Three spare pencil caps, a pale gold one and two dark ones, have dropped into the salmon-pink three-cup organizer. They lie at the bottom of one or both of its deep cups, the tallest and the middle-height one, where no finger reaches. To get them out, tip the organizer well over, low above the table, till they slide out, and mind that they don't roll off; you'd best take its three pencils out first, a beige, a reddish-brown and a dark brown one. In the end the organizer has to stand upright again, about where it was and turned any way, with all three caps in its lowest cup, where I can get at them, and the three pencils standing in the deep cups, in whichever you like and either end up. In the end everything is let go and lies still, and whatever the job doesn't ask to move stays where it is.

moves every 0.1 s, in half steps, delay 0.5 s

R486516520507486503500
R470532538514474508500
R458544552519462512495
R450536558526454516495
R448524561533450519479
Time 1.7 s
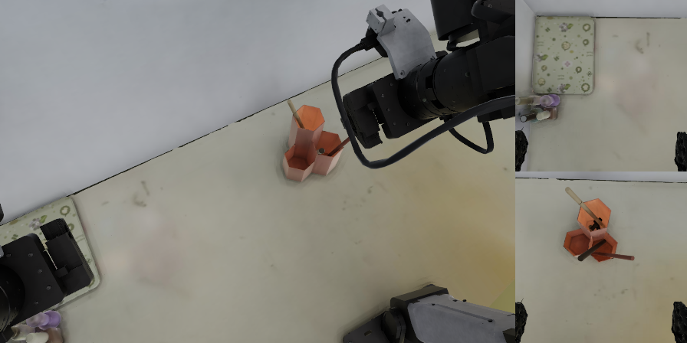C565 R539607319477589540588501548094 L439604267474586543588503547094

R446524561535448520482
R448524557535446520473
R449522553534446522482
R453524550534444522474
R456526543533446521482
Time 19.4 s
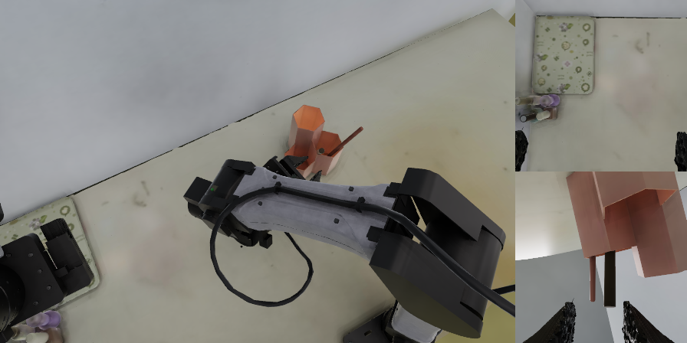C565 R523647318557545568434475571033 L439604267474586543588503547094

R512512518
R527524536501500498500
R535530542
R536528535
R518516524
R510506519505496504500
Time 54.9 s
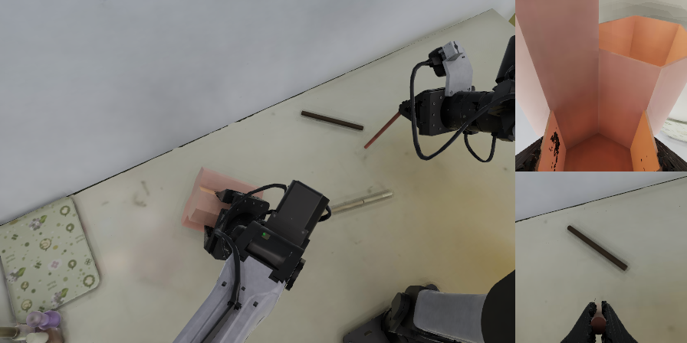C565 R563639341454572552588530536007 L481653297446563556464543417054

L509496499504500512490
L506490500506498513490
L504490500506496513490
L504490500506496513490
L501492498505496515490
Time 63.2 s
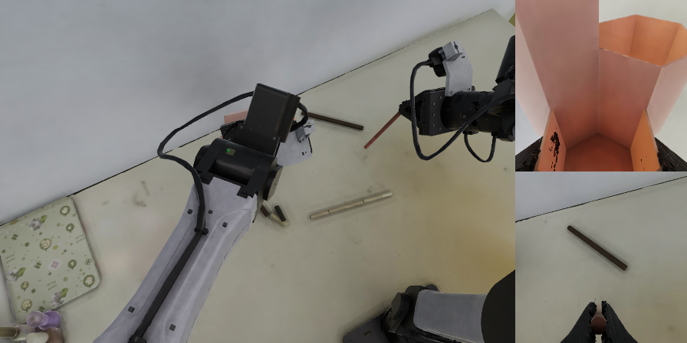C565 R563639341454572552588530536007 L497645325497579561529559424054

L585504529513504421490
L581496529514504424490
L579490529516506427490
L575488527514508430490
L572490524513508432490
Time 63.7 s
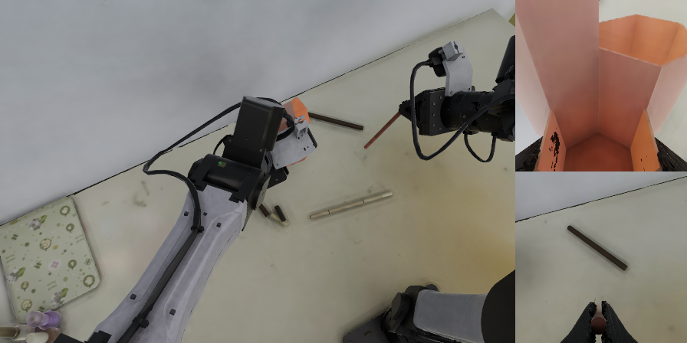C565 R563639341454572552588530536007 L505653326521576562551546427054

L567494522513510439490
L562500518512510442490
L557502514510510446490
L553500512509512448490
L551498511511512450490
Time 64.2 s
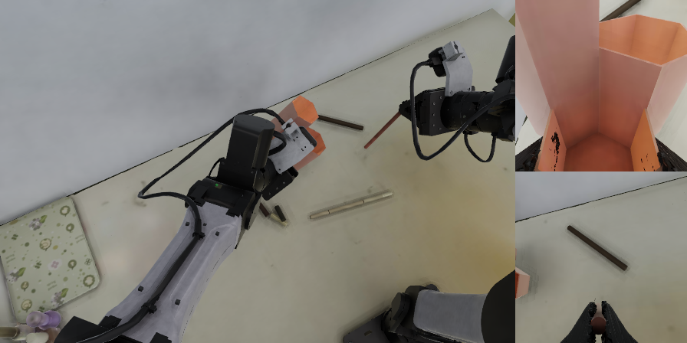C565 R563639341454572552588530536007 L512656328540562567568529432054

L550498511512512453490
L548502508511512455490
L547504505510514457490
L545508505510514459490
L544512502510516463490
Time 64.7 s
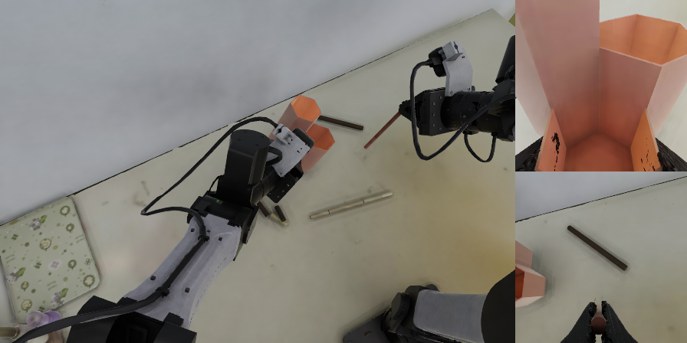C565 R563639341454572552588530536007 L516660328549552570574517435054

L542510501510516468490
L539510498511516472490
L537508497509516476490
L536508497510518480490
L534508494509518482490
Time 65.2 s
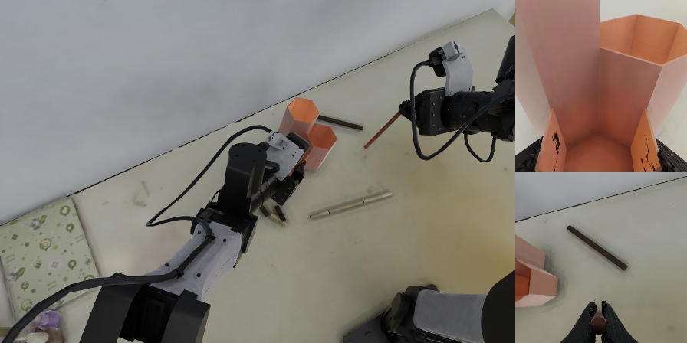C565 R563639341454572552588530536007 L518664329554543572578507438054

L533508493507518483490
L533510491506518485490
L531512491504518484490
L531514491503518486490
L530518488503518486490
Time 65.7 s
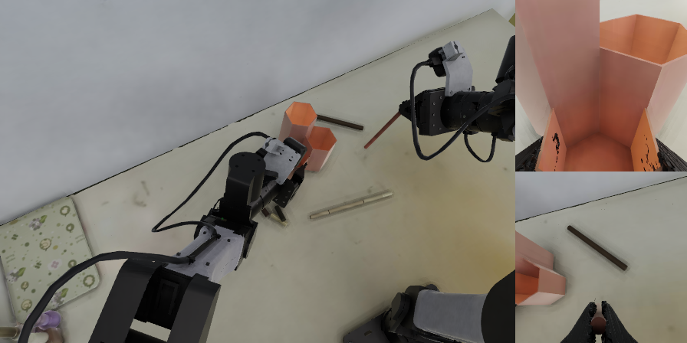C565 R563639341454572552588530536007 L519668330556538574579504438054

L530516488502518488490
L528516487502518488490
L528516487500518489524
L528516487500518489524
L528516487500518489517
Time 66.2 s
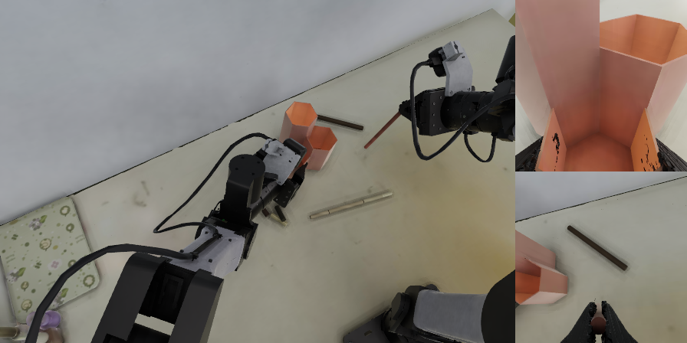C565 R563639341454572552588530536007 L519668331557536574579504438054

L529516486500518489500
L527512487500516489500
L521500489501512492500
L502466477503510493500
L483440466501506496500
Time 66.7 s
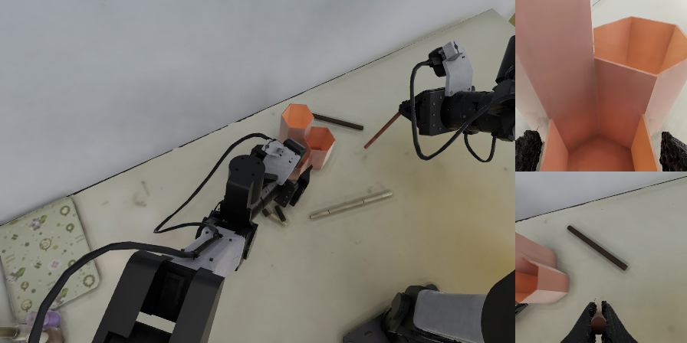C565 R563639341454572552588530536007 L520669331557535574578504438077

L480446469
L486436486
L494448498
L495472496
L495478496
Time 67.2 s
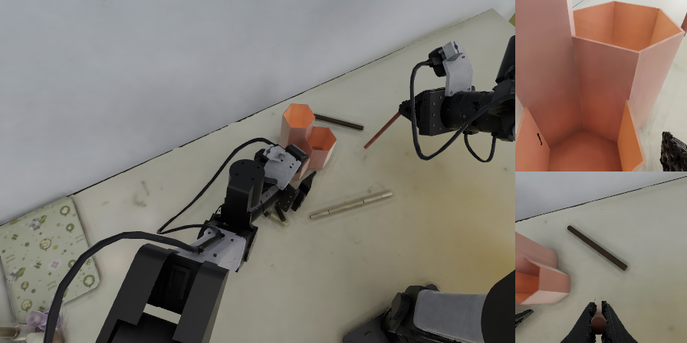C565 R563639341454572552588530536007 L521673327563535569574499433077

L495478496
L495478496
L494484498
L496496499
L496508499
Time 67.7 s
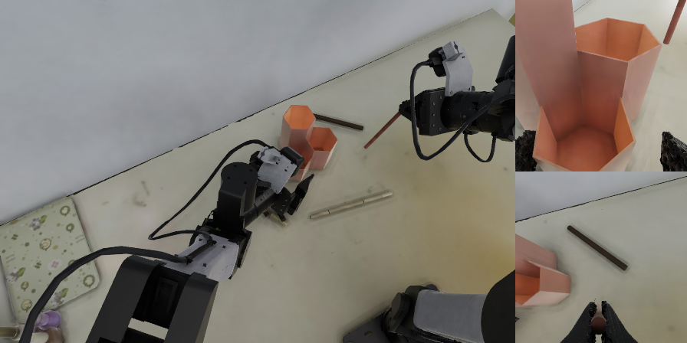C565 R563639341454572552588530536007 L520667326564532570574500432077

L499510497
L500506500
hold
hold
hold
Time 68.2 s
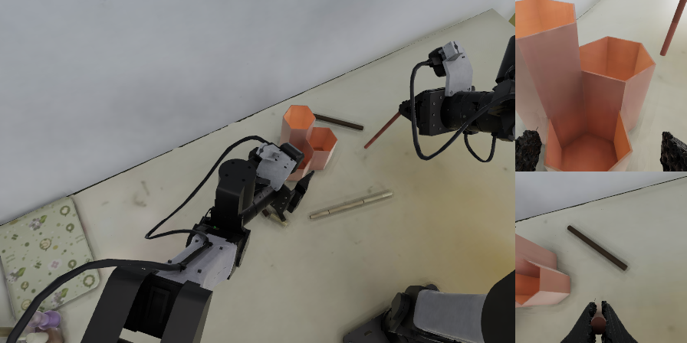C565 R563639341454572552588530536007 L519664326564532570574500433077

L490486492489490500500
L483470483476480501500
L478462479467470502500
L479458483463462503500
L481478484455460504500
L486496482449458504500
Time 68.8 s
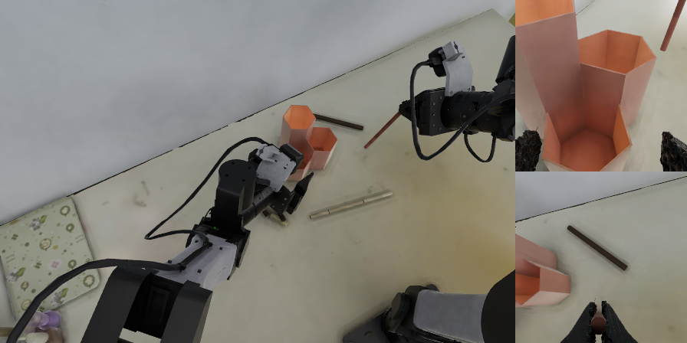C565 R563639341454572552588530536007 L519664325564534569574499433077

L487494484449458504490
L483484483451456505490
L482478480453456505486
L479476477455456506491
L477482470455456506489
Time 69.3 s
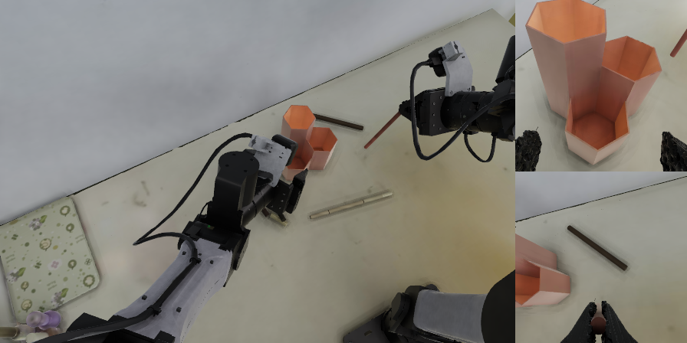C565 R563639341454572552588530536007 L515657322550550571585488449077

L476486467452456507493
L475490465452456507488
L476494463452458507491
L475516458450458508486
L475538454444458511490
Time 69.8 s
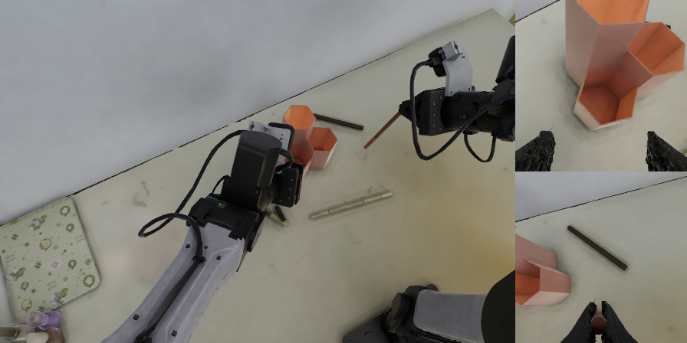C565 R563639341454572552588530536007 L511654319531572562595479478055

L476558452441458514488
L478562453441458514493
L478558453443458514495
L481554454444460512500
L481554456444460512500
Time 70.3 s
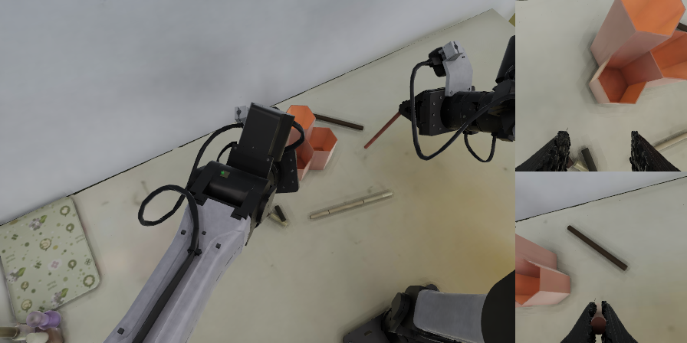C565 R563639341454572552588530536007 L507648316518585549597476506034

L481556456443460514500
L484550459454470512500
L487548456461476511500
L486544458466482510500
L490540470471484508500
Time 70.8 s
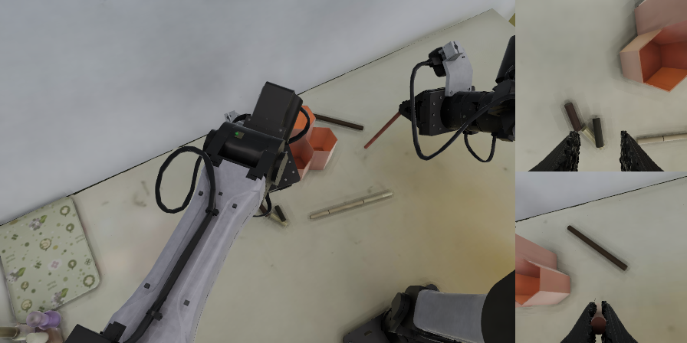C565 R563639341454572552588530536007 L505653313508596528594483530028

L492542477474484507500
L490544475473484509500
L490544477474484507500
L489538479476488508500
L489532479478490507500
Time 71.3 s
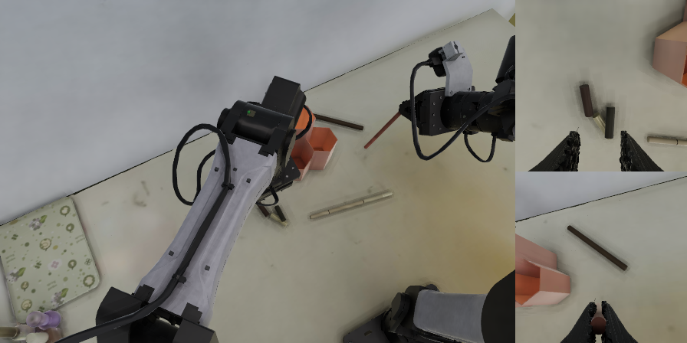C565 R563639341454572552588530536007 L504657311502599513589492545028

L491528479483492506500
L491524479484494507500
L490524481484496507500
L490524481484496507500
L491522484487496506500
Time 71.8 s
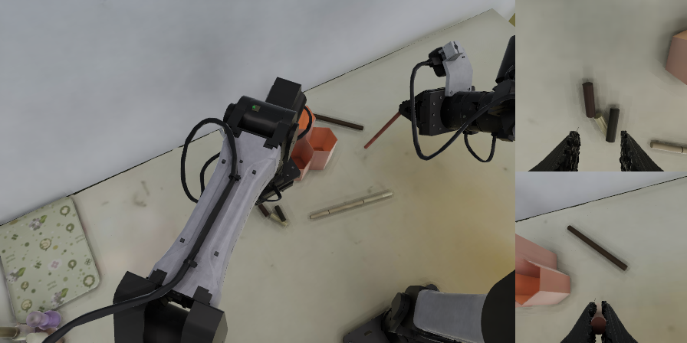C565 R563639341454572552588530536007 L504661310501600506586496550028

L494516487490498505500
L497506492
hold
hold
hold
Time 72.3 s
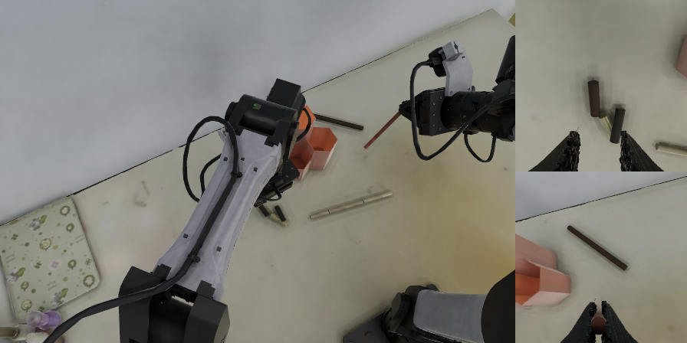C565 R563639341454572552588530536007 L503664308499600500585501552028

hold
hold
hold
hold
L500524500503494499500
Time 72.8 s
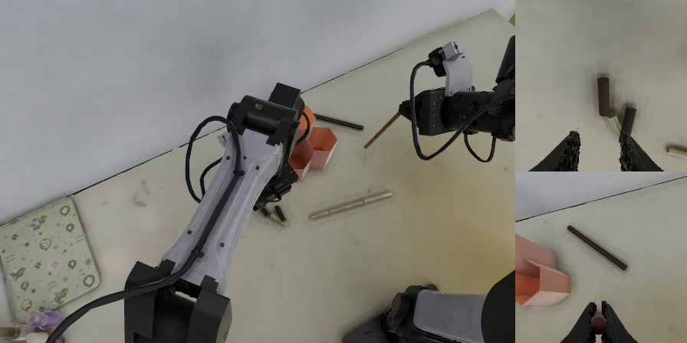C565 R563639341454572552588530536007 L503664308498600498585502552028

L498546499502488501500
L500558500503486499500
L503544510507488498500
L506526517510492495500
L506518517510494495500
L504516512508496497500
L503514510508498497500
L501512509507498498500
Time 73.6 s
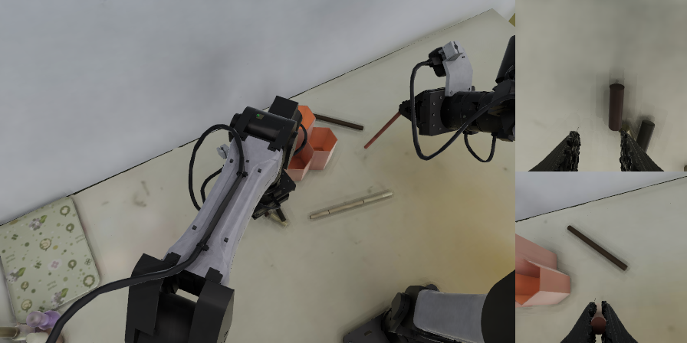C565 R563639341454572552588530536007 L502672305497600494582506556028

L502510507505500498500
L502506507505500498500
L502508507
L500510504
L500512504
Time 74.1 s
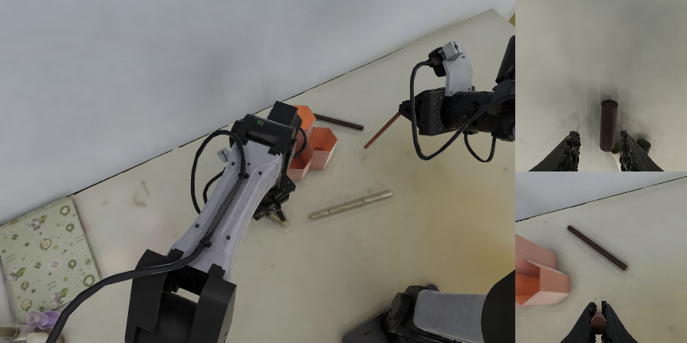C565 R563639341454572552588530536007 L502675306498600496581504558028

L499514502
L500514504
L499514504
L500514504
L499516502
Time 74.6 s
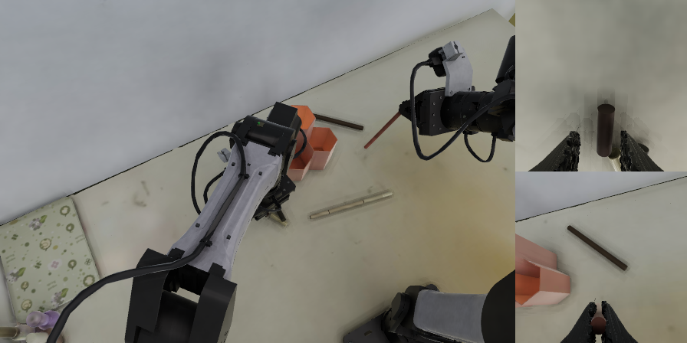C565 R563639341454572552588530536007 L502676307498600497581503558028

L499518502
L499516502503500499495
L500512504504500500495
L501512503
L499512502
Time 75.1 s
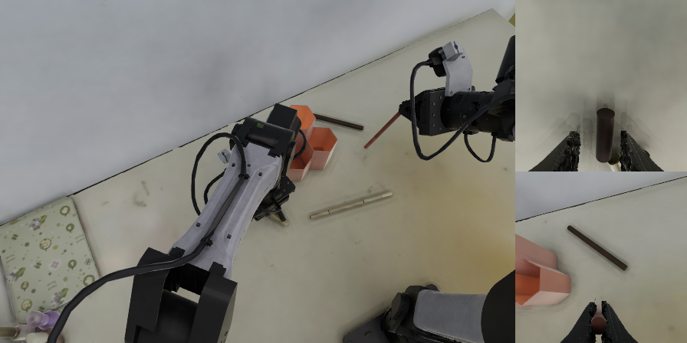C565 R563639341454572552588530536007 L502677307498600497581503558028

L499510502
L499508502
L499508502
L499506502
L499506502500500500476
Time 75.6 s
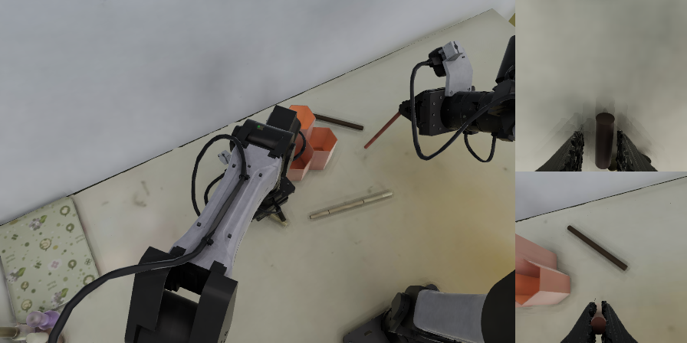C565 R563639341454572552588530536007 L502678307498600497581503558024

L500506500500500500476
L495506496497500501491
L495506496497500501491
L497506497497500501491
L495506496
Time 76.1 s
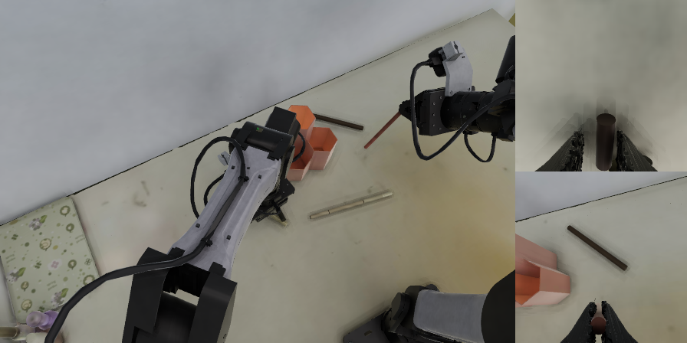C565 R563639341454572552588530536007 L503678308500600500581501558010

L495506496
L497458497
L497410497
L497412497
L499428497
L495462485
L493472484
L497472490
L500472496
L500472500
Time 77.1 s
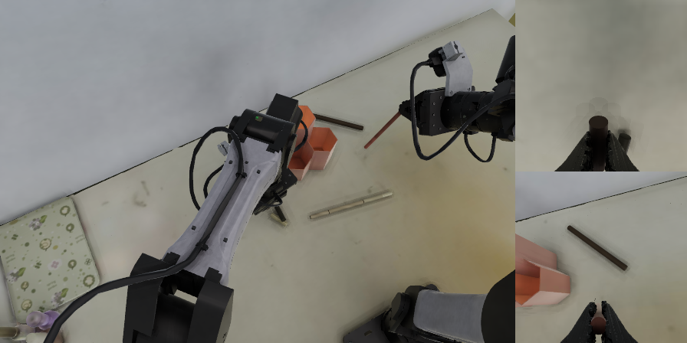C565 R563639341454572552588530536007 L503670309500600501581499558010

L501476503
L502486501
L501492498
L502494501
L501494503
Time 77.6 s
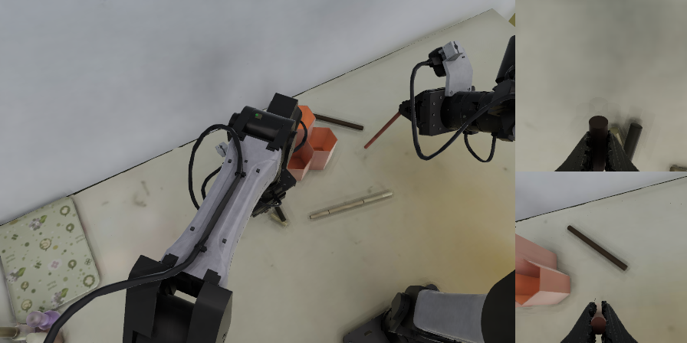C565 R563639341454572552588530536007 L502668307499600498581502558010

L501494503
L501494503
L501494503
L501494503
L501494503
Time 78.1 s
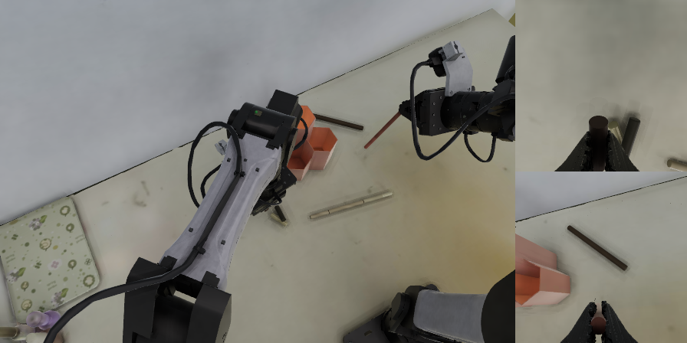C565 R563639341454572552588530536007 L502668307499600498581503559010

L501494503
L501494503
L514466520511490494491
L527436536520480488491
L540428556527472480491
L550440560526466476491
L552468554520468476491
L556486556518468475491
L554504560518472477491
L556524560515476478491
L557542558512480479491
L559554559511484478491
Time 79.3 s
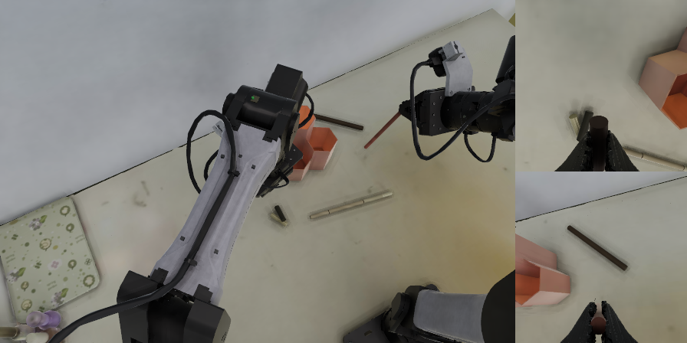C565 R563639341454572552588530536007 L506655316506599514571486569010

L555568551508488484491
L552578544505494487491
L546588535501498492491
L543596527
L540592520
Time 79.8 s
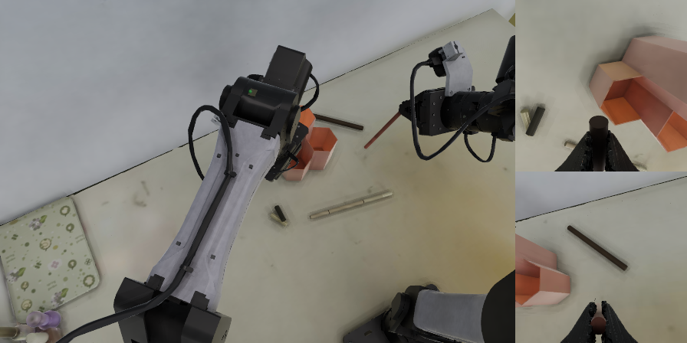C565 R563639341454572552588530536007 L511650325514595527557470576010

L537588514
L536580512
L536578512
L533576509
L533578509494502498491
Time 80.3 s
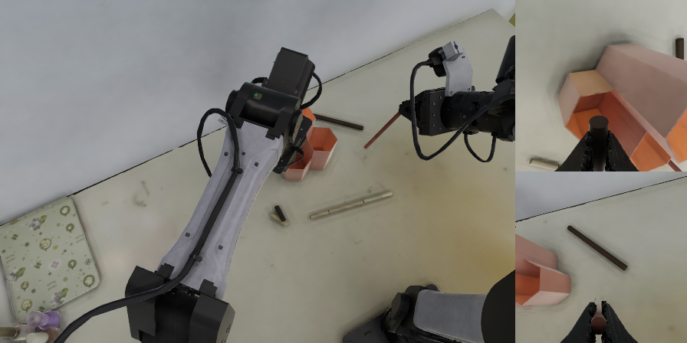C565 R563639341454572552588530536007 L514656330517594531553465577010

L531576508
L533576509494502498491
L532580506494502500491
L531576503494502500491
L530566505
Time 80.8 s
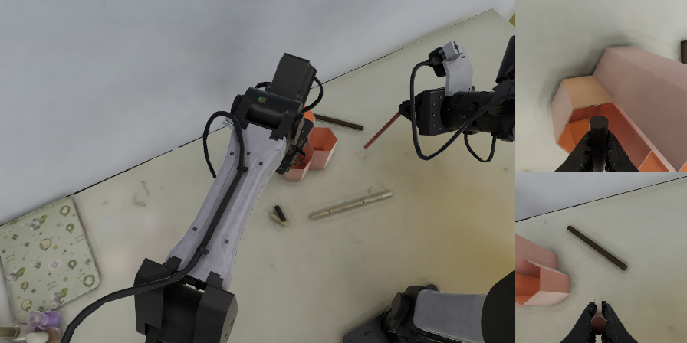C565 R563639341454572552588530536007 L515659332518593532553464577010

L530556505496504499514
L528556505496504499505
L528556505
L528556505
L525548503
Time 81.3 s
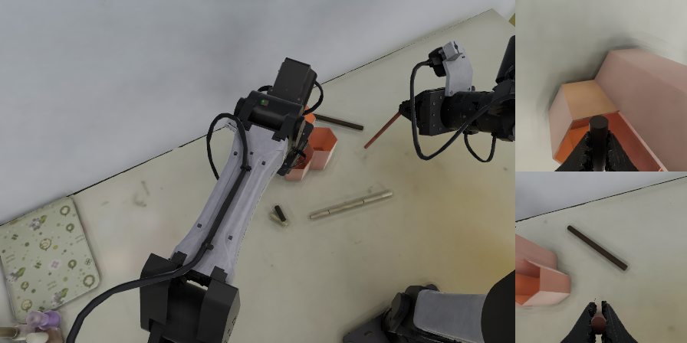C565 R563639341454572552588530536007 L515662332517594531552465578010

L518530503
L507508503
hold
hold
L497502501
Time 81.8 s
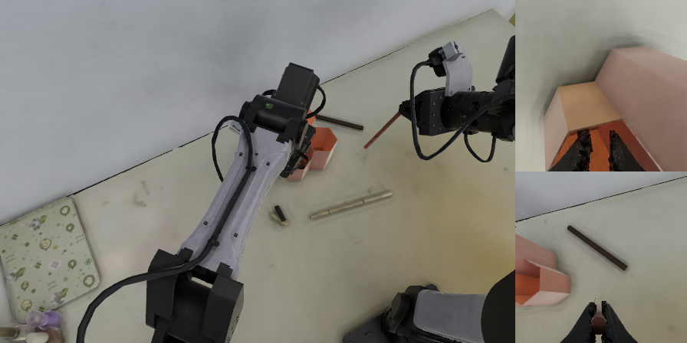C565 R563639341454572552588530536007 L518668332518594529554466577015

hold
L496502500
L496502500
L496502500
L496502499
hold
L494486493
L492470488
L489456483
L487442478
L485426473
L482412469
L475394458500512504500
L469384447498524510500
L464398437496538516500
L460418433495546518500
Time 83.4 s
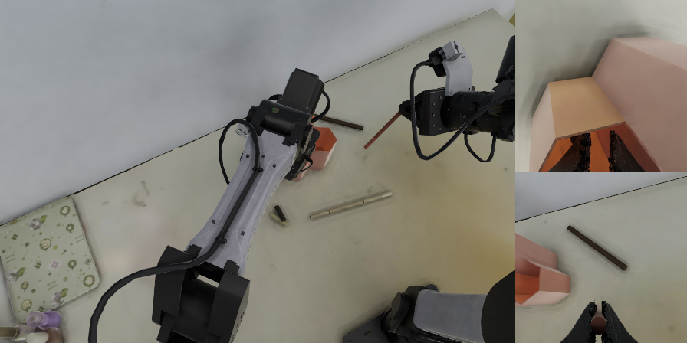C565 R563639341454572552588530536007 L519669332518594528554467577015

L456444425492550521505
L457462423491552522505
L457478430489552522505
L460482437492550521500
L466476450495540518500
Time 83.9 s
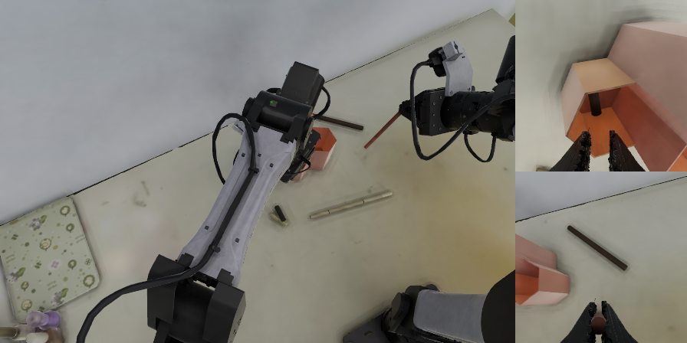C565 R563639341454572552588530536007 L517661326516596522565472571015

L472474461499532514500
L474468473502526511500
L477468476502522511500
L479468481505520510500
L481468484505518510500
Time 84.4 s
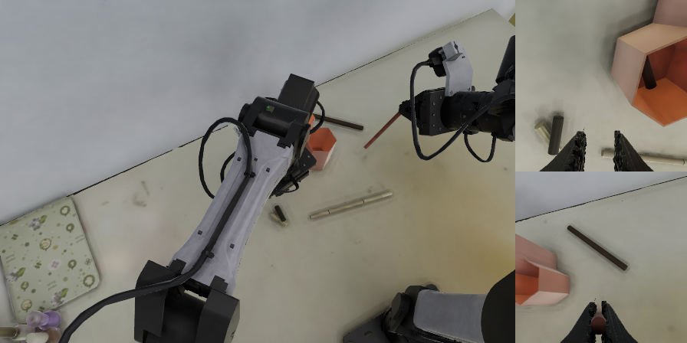C565 R563639341454572552588530536007 L513665315511599510584485552020

L480470486505516510500
L480468490505516510500
L482468491505514508500
L482466491505512508500
L484468492505508508500
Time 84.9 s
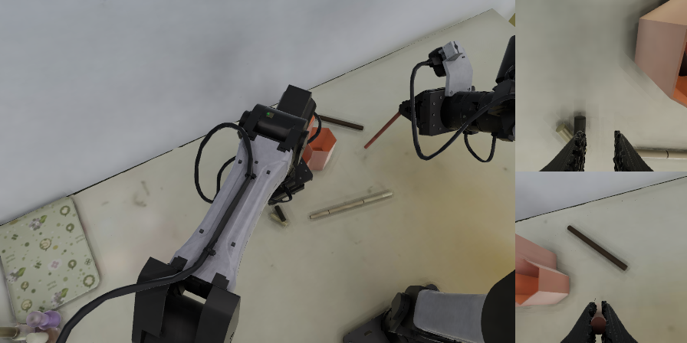C565 R563639341454572552588530536007 L511669312509599505590490543020

L484464492506506507500
L484464492506506507500
L486464492506506507500
L486458497507506505500
L490460498507504503500
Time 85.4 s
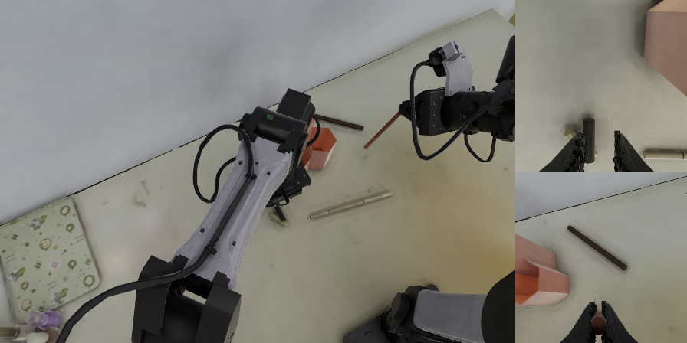C565 R563639341454572552588530536007 L511669311507600504592491538020

L491468495
L492482493
L495500492
L497512490495500502500
L497514492495500502500
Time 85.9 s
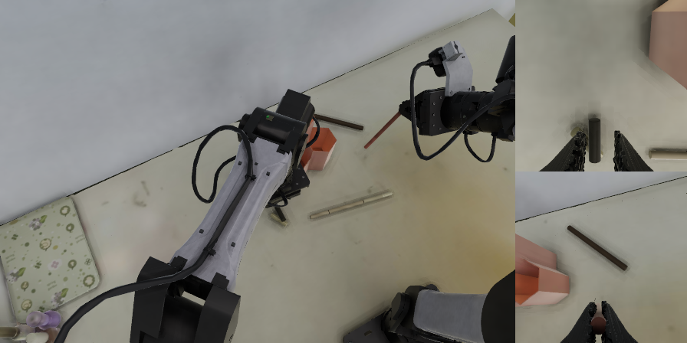C565 R563639341454572552588530536007 L510666311506600507593491536020

L498512495
L501508498
L501508498
L502508501
L502506501
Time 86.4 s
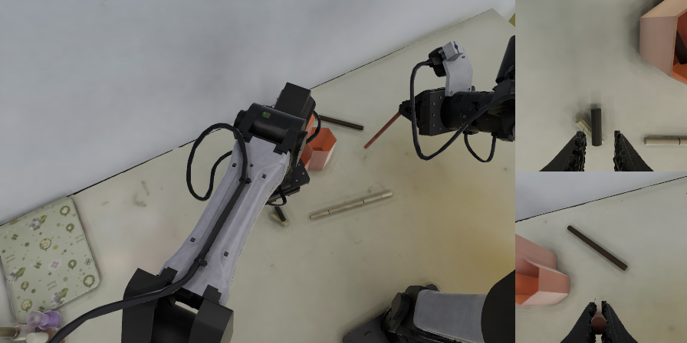C565 R563639341454572552588530536007 L509664311506599508593492535020

L502506501
L502506501
L502506501
L502506501
L502506501
L502506501
L502506501
L505532504
L509558505
L508568507
L511564511
L512542518
L514524520508500497500
L512514518508500497500
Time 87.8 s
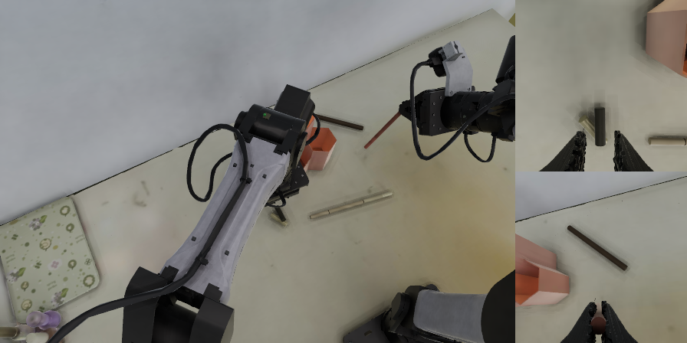C565 R563639341454572552588530536007 L508666310505600506593493535020

L510514513505498498500
L511514511
L509516510
L509516510
L509514510
